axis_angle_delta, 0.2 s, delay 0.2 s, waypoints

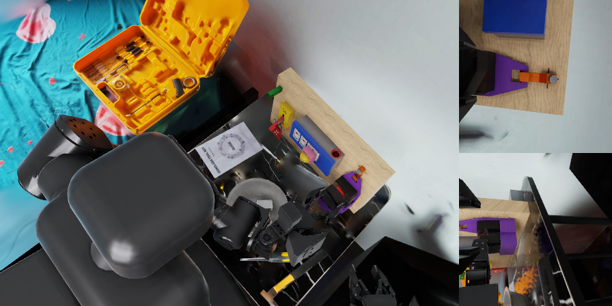R 383 -294 131, 59 69 -42, -76 65 -1, 42. L 467 -118 120, 99 -12 -1, -11 -99 8, 50. Camera 33 -205 1086, 30 34 -89, 75 -66 0

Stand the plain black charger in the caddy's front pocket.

right position: 0.0 0.0 0.0; rotation: -0.26 0.76 -0.59 0.2; gripper: 4.2
left position: 0.1 -0.1 -1.1; rotation: 0.02 1.00 0.00 1.7; gripper: 0.8
